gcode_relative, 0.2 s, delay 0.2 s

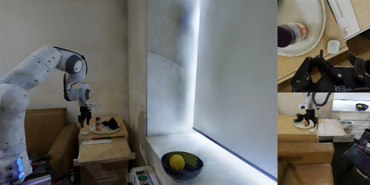R 586 322 192, -1 1 -100, -94 -33 1, 72. Camera -202 -839 644, 78 61 -13, 61 -79 2

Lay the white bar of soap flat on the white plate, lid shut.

G91 G1 X0.3 Y-0.1 Z0.0 A0.0 B0.0 C0.0 S71.8
